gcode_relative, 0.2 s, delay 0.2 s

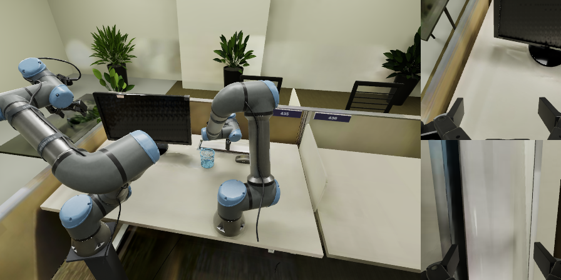R 584 -432 33, 30 -11 -95, 90 -31 32, 87. L 377 369 429, 49 0 -87, 0 -100 -1, 88. Camera -603 -123 921, 81 -12 -57, -15 -99 0

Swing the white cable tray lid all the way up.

T1 G91 G1 X1.1 Y-0.1 Z-3.3 A0.0 B0.0 C0.0 S87.6
